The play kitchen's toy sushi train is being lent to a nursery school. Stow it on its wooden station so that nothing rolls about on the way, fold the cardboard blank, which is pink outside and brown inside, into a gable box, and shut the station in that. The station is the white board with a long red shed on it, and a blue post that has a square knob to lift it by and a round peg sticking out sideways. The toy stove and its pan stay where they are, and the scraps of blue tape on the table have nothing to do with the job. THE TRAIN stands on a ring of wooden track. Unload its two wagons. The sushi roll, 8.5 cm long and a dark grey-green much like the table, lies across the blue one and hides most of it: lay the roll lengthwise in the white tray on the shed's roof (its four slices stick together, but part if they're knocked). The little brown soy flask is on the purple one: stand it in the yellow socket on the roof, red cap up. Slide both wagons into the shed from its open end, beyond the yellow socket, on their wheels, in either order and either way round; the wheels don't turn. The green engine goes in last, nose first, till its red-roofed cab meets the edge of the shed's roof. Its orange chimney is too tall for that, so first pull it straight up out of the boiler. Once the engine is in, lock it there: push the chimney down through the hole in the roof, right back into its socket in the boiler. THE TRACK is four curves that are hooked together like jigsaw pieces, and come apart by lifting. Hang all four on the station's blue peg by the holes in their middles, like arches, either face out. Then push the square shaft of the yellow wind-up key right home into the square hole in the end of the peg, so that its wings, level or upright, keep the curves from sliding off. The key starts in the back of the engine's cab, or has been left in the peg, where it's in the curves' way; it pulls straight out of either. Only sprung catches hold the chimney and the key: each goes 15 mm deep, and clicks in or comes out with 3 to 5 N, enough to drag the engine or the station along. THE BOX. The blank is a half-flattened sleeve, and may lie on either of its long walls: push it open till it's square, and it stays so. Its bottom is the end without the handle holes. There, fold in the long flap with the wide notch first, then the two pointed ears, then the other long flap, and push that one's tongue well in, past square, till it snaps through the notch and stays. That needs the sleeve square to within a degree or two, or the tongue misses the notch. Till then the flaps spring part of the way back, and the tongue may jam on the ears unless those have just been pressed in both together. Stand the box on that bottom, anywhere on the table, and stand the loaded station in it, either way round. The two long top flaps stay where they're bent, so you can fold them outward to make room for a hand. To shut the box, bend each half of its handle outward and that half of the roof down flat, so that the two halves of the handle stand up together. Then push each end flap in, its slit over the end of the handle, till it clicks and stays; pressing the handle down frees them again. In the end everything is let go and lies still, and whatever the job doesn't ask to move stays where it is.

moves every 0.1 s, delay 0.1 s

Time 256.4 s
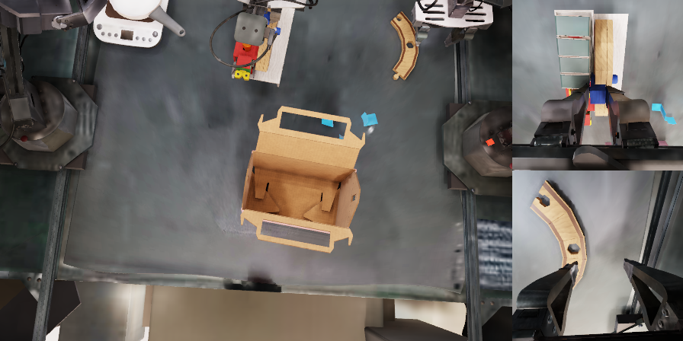C579 R598723372501600499600499493055 L507696367502600503598498479018

R484501501
R486501501
R488501501
R488501502
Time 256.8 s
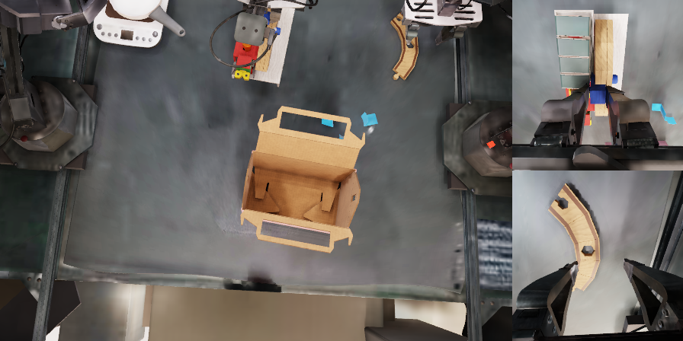C579 R594723373501600499600498494055 L507696367502600503598498479018

R488501501
R488502501501498501500
R491501500
R494500499
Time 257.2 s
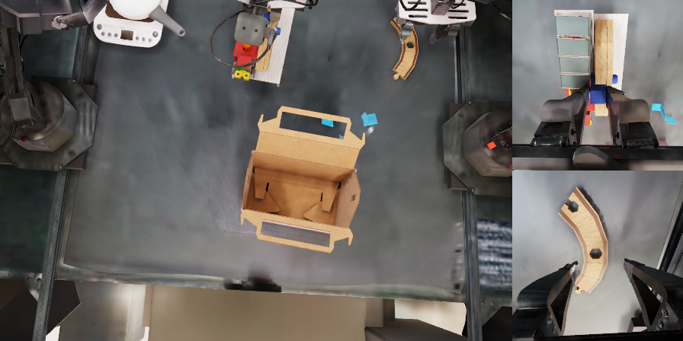C579 R591724374501600499600499494055 L507696367502600503598498479018

R495499499
R496499499
R496499499
R496499499
R497499499
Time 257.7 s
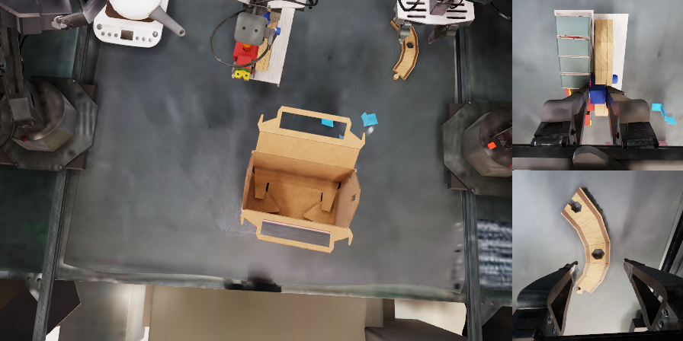C579 R591724374501600499600499495055 L507696367502600503598498479018

R498499500
hold
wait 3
R499507501
R497514503502499501500
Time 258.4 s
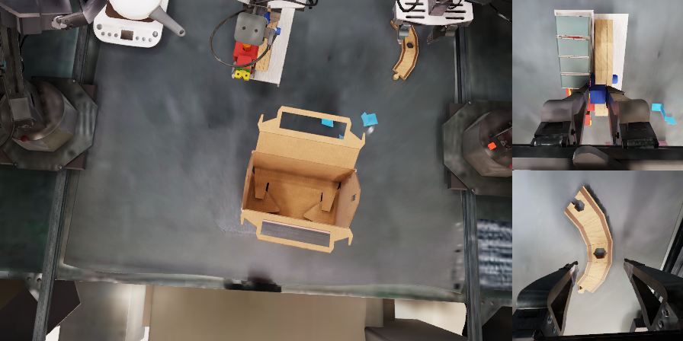C579 R590724374501600500600499495055 L507696367502600503598498479018

R499520501
R502521497499500499500
R505518492497500498500
R506514491496500498500
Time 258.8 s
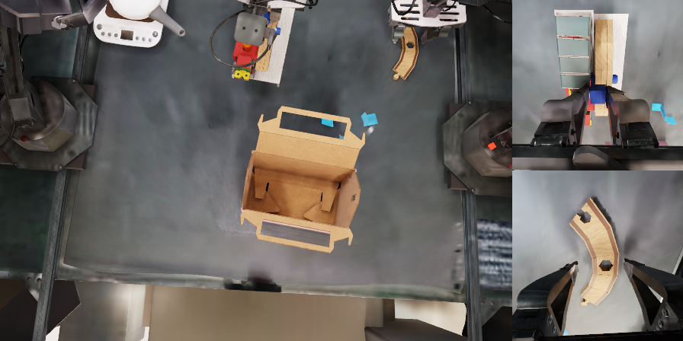C579 R588728376499600503600501496055 L507696367502600503598498479018

R506510491497500498500
R506508492497500498500
R505506492
R505506492
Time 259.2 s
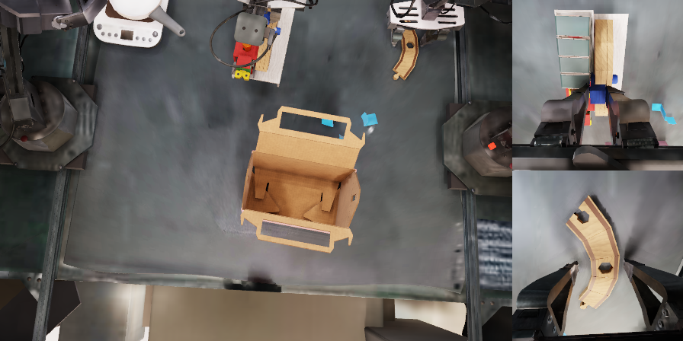C579 R589730375500600502600501495055 L507696367502600503598498479018

R505505493498500499460
R505505493498500499460
R504505493498499498460
R503504495498500499467
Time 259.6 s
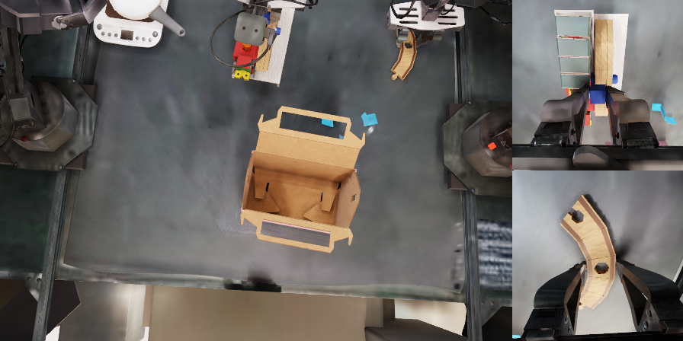C579 R589730375500600501600500495034 L507696367502600503598498479018

R503504496498499499467
R503504495498499499467
R504495493497500498490
R506487492496500497490
R505471494498498498490
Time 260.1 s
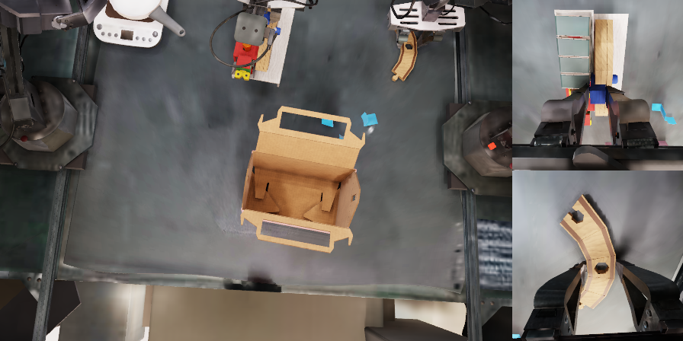C579 R590730374501600499600499495034 L507696367502600503598498479018

R500457500
R491461507508492503490
R485471510512485505490
R485483506513483506490
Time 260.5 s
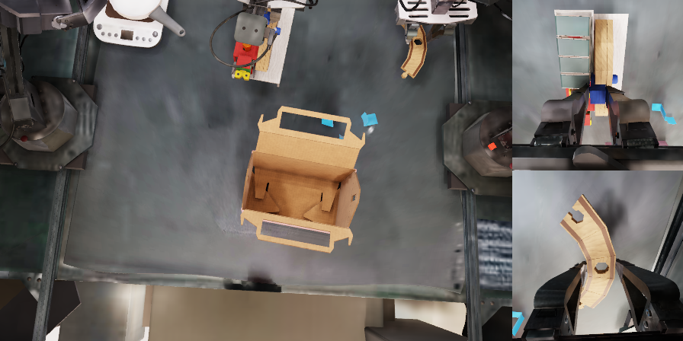C579 R590719372501600501600499501034 L507696367502600503598498479018

R489490501512485505490
R494495498508489503490
R497497498504493501490
R500499499502497500490
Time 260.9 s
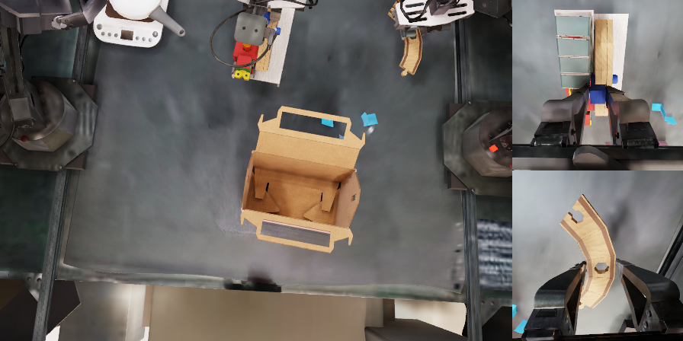C579 R585716373495599513599502517034 L507696367502600503598498479018

hold
hold
hold
hold
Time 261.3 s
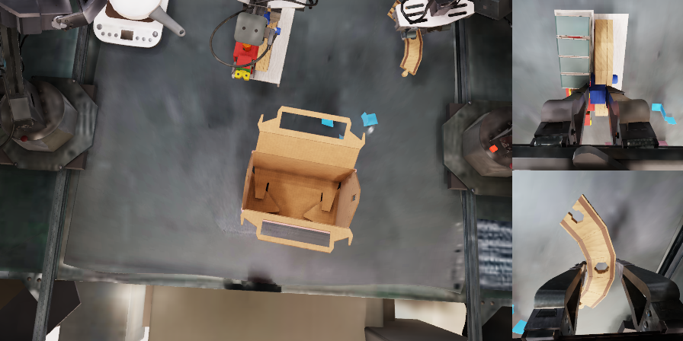C579 R586716373495599514598502518034 L507696367502600503598498479018

hold
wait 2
R494498501504493501490
R488497502509486503490
R485495501512481504490
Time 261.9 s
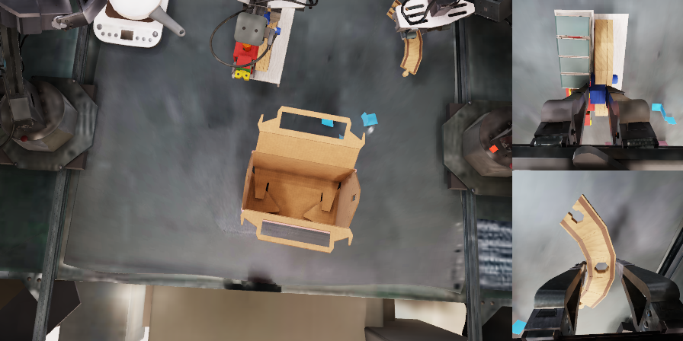C579 R585715373494598517597502524034 L507696367502600503598498479018

R486496499512481504490
R487496498512481503490
R487497498513481503490
R487496498513481503490
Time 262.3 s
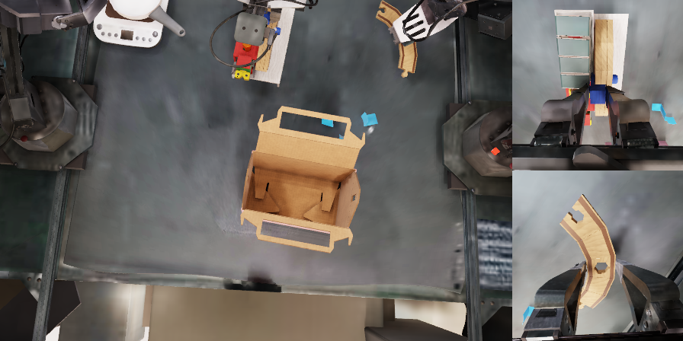C579 R579714373485594529588500547034 L507696367502600503598498479018

R487496499513481503490
R487496499513481503490
R487497498513481502490
R486497497513482502490
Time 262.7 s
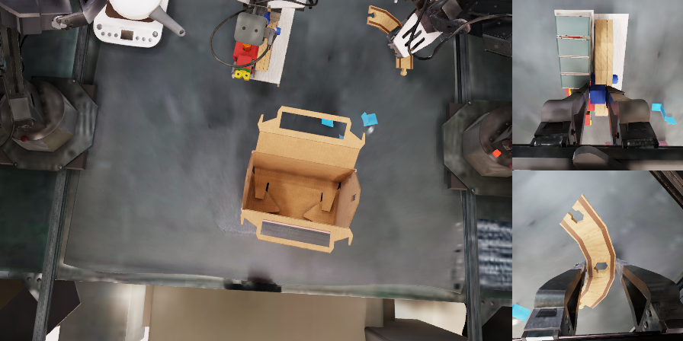C579 R575712372474588539574492567034 L507696367502600503598498479018

R486496497513482502490
R485496498514481502490
R486496498514481502490
R485496497514482502490
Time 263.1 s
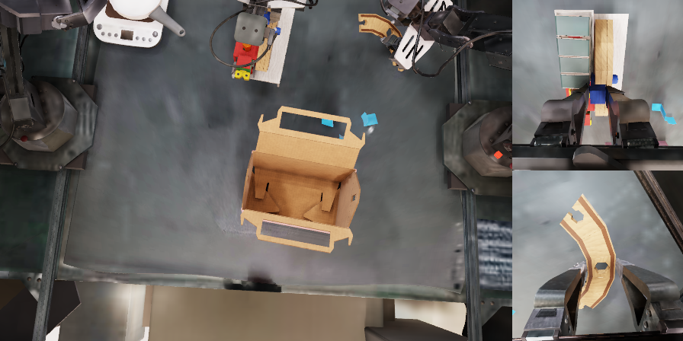C579 R570710371463580546556479581034 L507696367502600503598498479018

R485496497513483502490
R484497497514482502490
R485497496514482501490
R485497496514482501490
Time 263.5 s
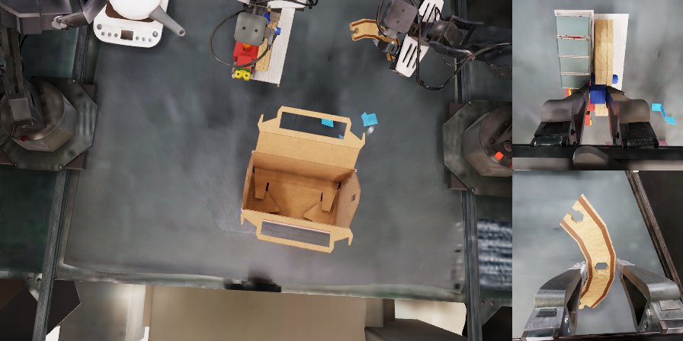C579 R565708370450571550536464586034 L507696367502600503598498479018

R484498496514483501490
R484499496514484501490
R484499495514484502490
R484499496514485502490
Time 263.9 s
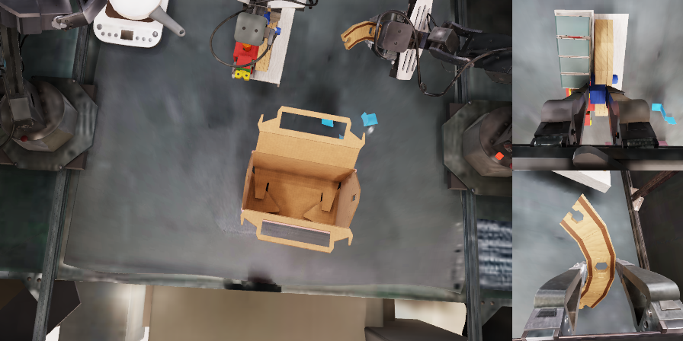C579 R559706368439561550516447583034 L507696367502600503598498479018

R484499496514485502490
R484499496514485502490
R484499495515485502490
R484498496515485503490
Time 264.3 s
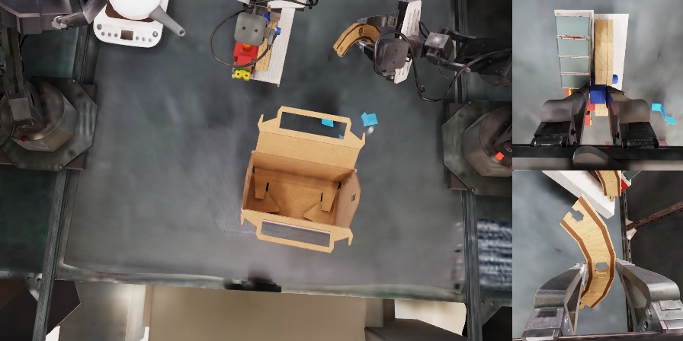C579 R553705367428550548500431572034 L507696367502600503598498479018

R484498496515486503490
R484498497515487503490
R485498498515487504490
R484498499515488505490
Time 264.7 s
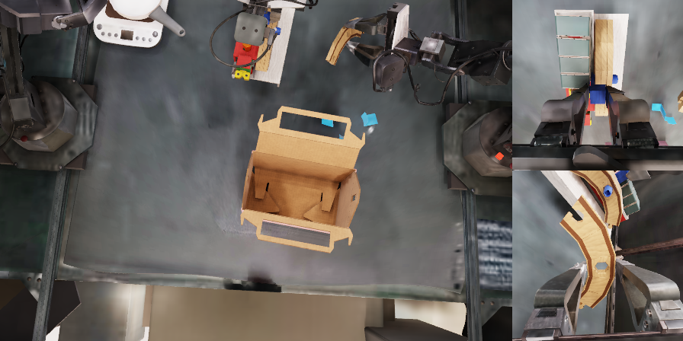C579 R547703364417538541488417554034 L507696367502600503598498479018

R483496500516488506490
R482494501516489507490
R481492502516489508490
R481492502517490510490
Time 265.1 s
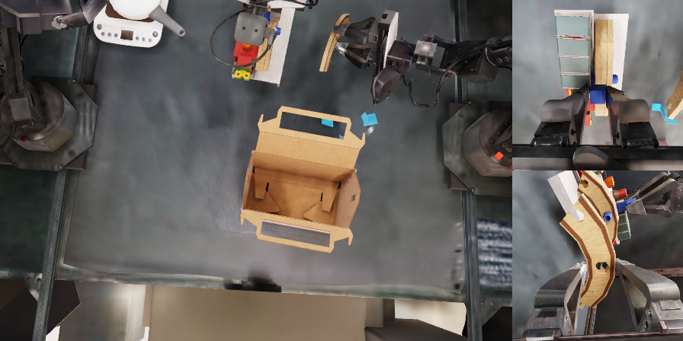C579 R541702362409526533485406532034 L507696367502600503598498479018

R482494502517491510490
R482493502516492511490
R482493502516492511490
R478497504512494510490
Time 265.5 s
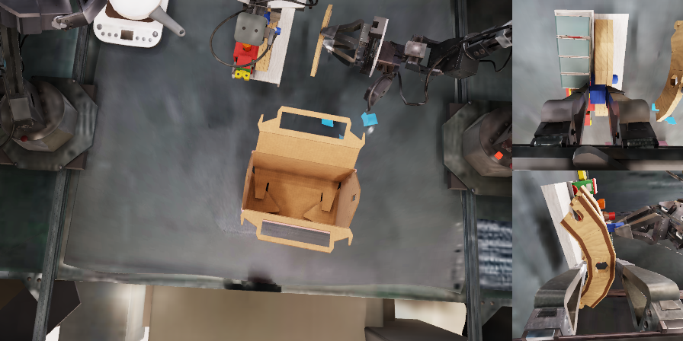C579 R534700360403509524492401507034 L507696367502600503598498479018

R475501507508496508490
R475505507503499504490
R476505506
R480505506
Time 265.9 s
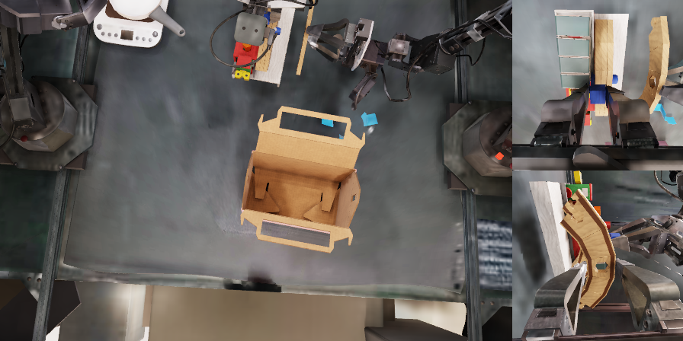C579 R526701362402500519499400497034 L507696367502600503598498479018

R484505506
R487504507
R490503506
R491503505
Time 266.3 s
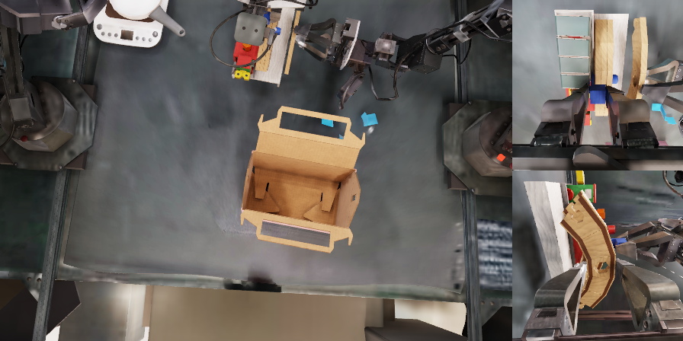C579 R521702363402500519499400496034 L507696367502600503598498479018

R493502505
R493502504
R493503505
R493504505
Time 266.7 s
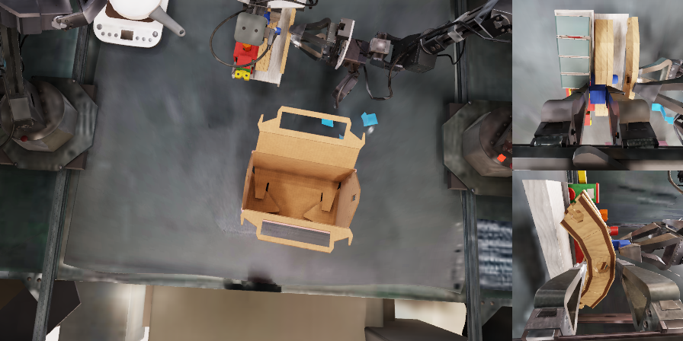C579 R519703364402500519499400496034 L507696367502600503598498479018

R495502505
R497501503
R498500503
R498499503
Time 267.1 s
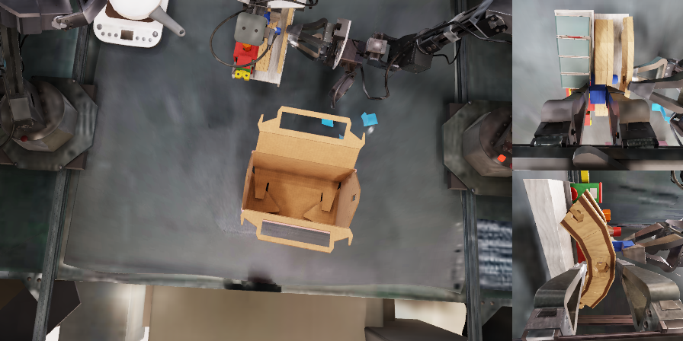C579 R518704364402500520499400496034 L507696367502600503598498479018

R499499503
R499499503
R499499503
hold
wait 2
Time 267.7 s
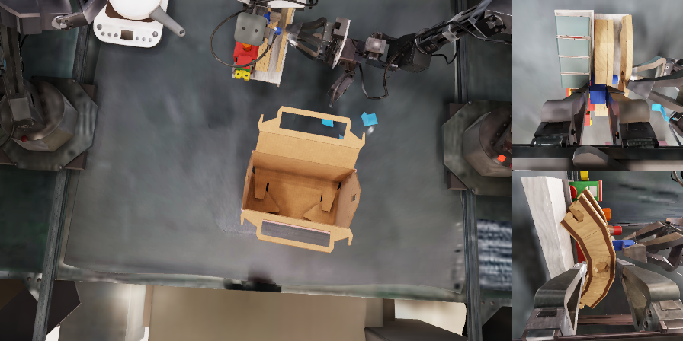C579 R517704365402500520499400497034 L507696367502600503598498479018

hold
R499500499
R498500498
R496501496
R496500495
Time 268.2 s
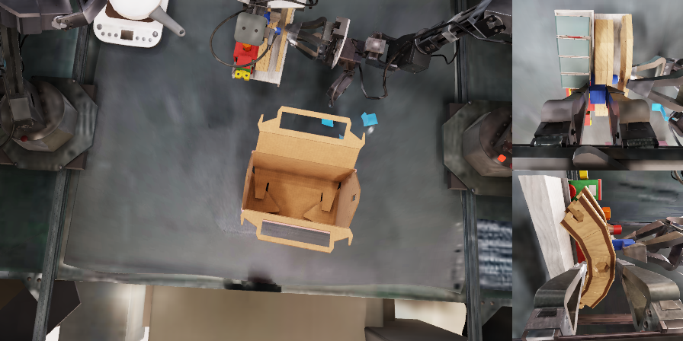C579 R517704365402500521500400498034 L507696367502600503598498479018

R497501496
R499501498
hold
hold
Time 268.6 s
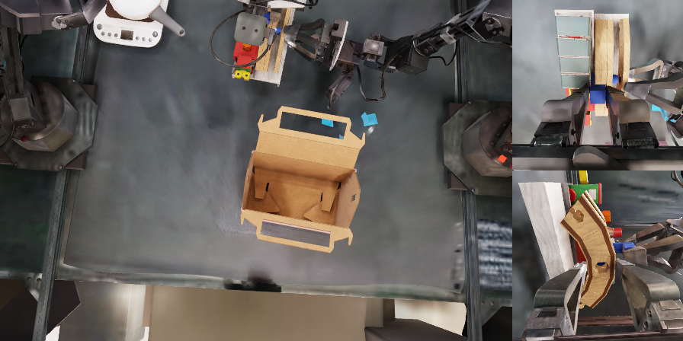C579 R516704364402500521500400498034 L507696367502600503598498479018

R498500499
R497501500
R497501500
R497500500
R497500500
R496501499
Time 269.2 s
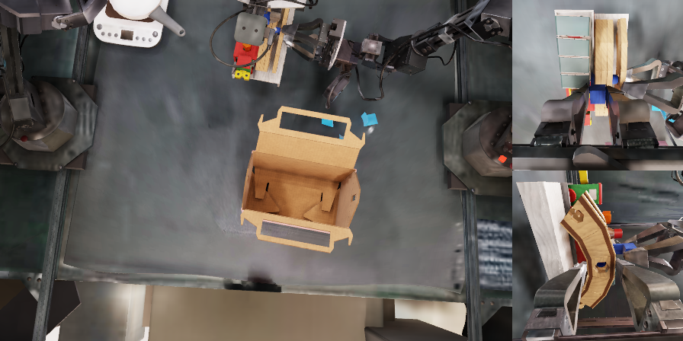C579 R515704364402500520500400498034 L507696367502600503598498479018

R497501500
R497500500
R498500500
hold
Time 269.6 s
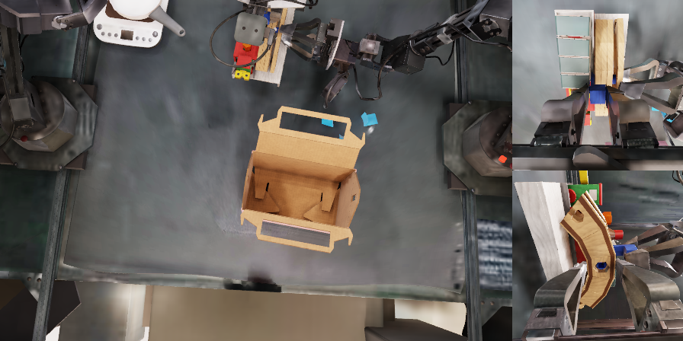C579 R514704364402500520500400497034 L507696367502600503598498479018

hold
hold
R499501498
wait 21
R498500500
R496501501
R497501500
